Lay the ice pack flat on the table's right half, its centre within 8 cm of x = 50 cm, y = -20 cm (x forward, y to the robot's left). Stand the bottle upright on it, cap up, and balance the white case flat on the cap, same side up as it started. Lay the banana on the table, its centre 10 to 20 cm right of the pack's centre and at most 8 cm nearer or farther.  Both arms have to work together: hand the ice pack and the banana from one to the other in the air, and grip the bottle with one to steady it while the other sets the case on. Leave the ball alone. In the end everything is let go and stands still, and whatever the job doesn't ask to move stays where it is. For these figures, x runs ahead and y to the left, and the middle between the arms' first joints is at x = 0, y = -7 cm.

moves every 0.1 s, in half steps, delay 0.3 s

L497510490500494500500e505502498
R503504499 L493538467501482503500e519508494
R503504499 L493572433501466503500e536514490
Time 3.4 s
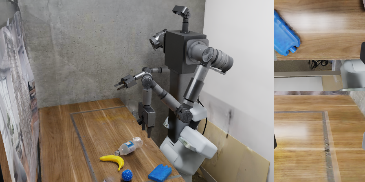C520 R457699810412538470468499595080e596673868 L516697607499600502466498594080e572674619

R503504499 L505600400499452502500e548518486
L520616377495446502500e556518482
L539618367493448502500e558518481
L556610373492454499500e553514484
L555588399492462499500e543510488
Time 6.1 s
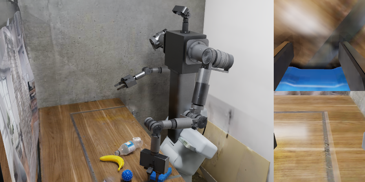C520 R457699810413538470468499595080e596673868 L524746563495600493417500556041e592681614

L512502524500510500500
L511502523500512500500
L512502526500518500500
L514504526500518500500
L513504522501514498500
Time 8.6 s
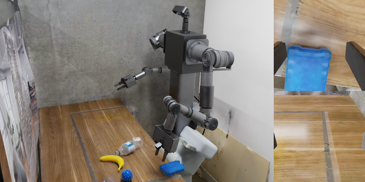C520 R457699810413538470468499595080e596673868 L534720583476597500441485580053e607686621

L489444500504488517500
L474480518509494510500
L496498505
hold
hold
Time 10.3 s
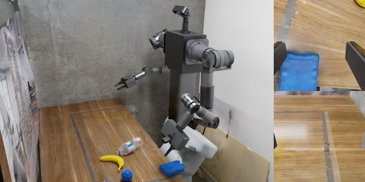C520 R457699810413538470468499595080e596673868 L538713583449586506451465580053e619689630

L573534540513510511500e653440480
L573522538515504510500e643426478
L574516536517500506500e629416475
L570510530517498506500e614410474
L566504524515494506500e597408474
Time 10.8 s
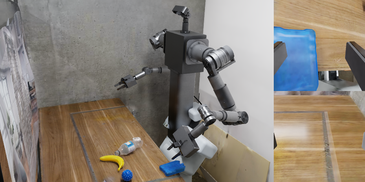C520 R457699810413538470468499595080e596673868 L551721592438576520466451581053e658679626

L559502518516492504500e582410475
L555502514515492499500e563418474
L547502505511490498500e549428478
L537502503509490499500e537438482
L527502502507492498500e525454486
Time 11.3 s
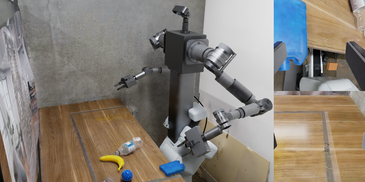C520 R457699810413538470468499595080e596673868 L565721599430566527467436570053e684657620

L518504503e514474490
L508502501e505490498
hold
hold
hold
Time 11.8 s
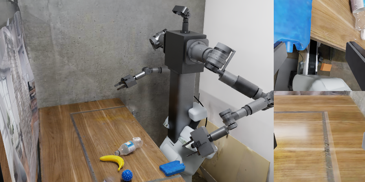C520 R457699810413538470468499595080e596673868 L572721599429565527462432563053e692645616

hold
L502502501501496503500e502504511
L502508505510488508500e505518538
L505516510518476515500e506532570
L503520510523462524500e506544605
L505526510526452529500e498552632
L507532509527444531500e485554648
L510536508529436530500e470552660
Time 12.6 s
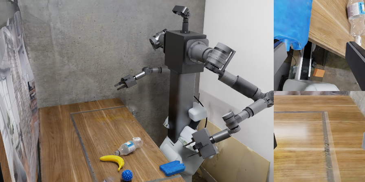C520 R457699810413538470468499595080e596673868 L572723600421557523461424553053e692649626

L514544509530434528500e455544660
L518548515529434526500e443536654
L521552518525438520500e439524640
L519550522520448514500e440514614
L517542523518458509500e450508588
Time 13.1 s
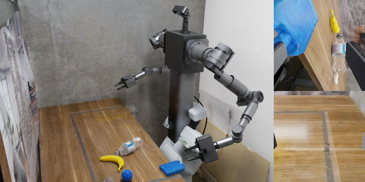C520 R457699810413538470468499595080e596673868 L575731602406530486468406512053e687661662

L509526516511474504500e468502552
L503512510506490502500e485500522
L499502504
hold
hold
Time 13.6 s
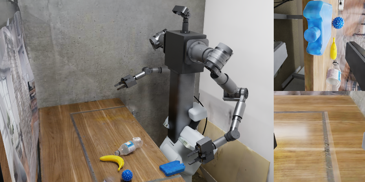C520 R457699810413538470468499595080e596673868 L579741606414526456477403489053e675664686

hold
L491504495
L481508489
L475508486
L475508486e502512471
L475508486e506512468
L477510487
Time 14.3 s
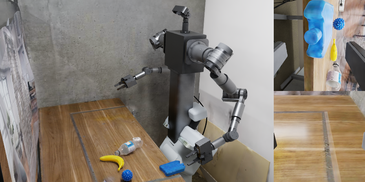C520 R457699810413538470468499595080e596673868 L576742604414526456477403488053e674666684

L477508487
L474506488
L474506488
L475506486
L475506486
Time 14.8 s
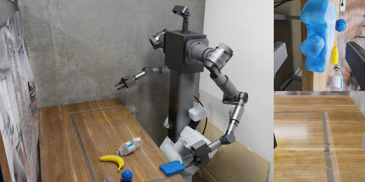C520 R457699810413538470468499595080e596673868 L570744601414526456477403488053e673669679

L474506488
L485504494
L496500499
L500500500500500500460
L500500500500500500460
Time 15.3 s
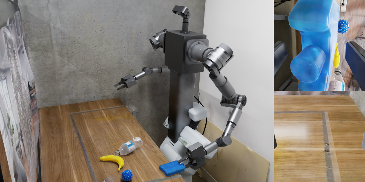C520 R457699810413538470468499595080e596673868 L564746598414526456477403488053e670673676

L500500500500500500476
L500500500500500500481
L500502500501500498481
L500500500500500500481
L488468493
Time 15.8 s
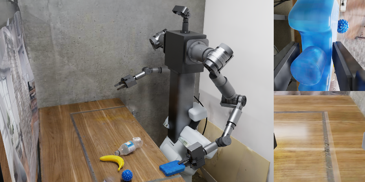C520 R457699810413538470468499595080e596673868 L564746598414526456477403488029e670673675

L475438486
L478438496500500500483
L483452504500502500486
L482454515500502500486
L482450521498500499486
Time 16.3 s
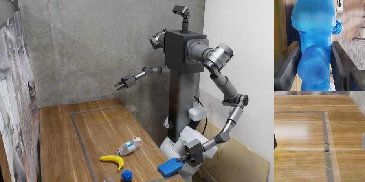C520 R457699810413538470468499595080e596673868 L560737596415526455477403487024e674671674

L477436532
L474424541e532474501
L483452528
L497490509
hold
